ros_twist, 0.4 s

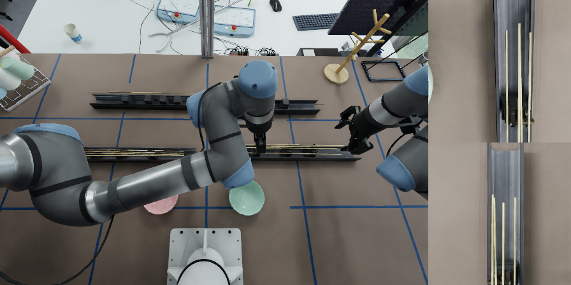R 412 -470 207, 0 0 -100, -100 1 0, 80. L 417 -187 206, 0 -23 -97, 100 -1 0, 80. Camera 164 -16 808, 37 -2 -93, -1 -100 2

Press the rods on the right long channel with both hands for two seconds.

right_twist: {linear: {x: -0.006, y: -0.012, z: 0.017}, angular: {x: 0.00, y: 0.00, z: 0.00}}
right_gripper: {position: 0.088}
left_twist: {linear: {x: -0.007, y: 0.012, z: 0.016}, angular: {x: 0.00, y: 0.00, z: 0.00}}
left_gripper: {position: 0.087}
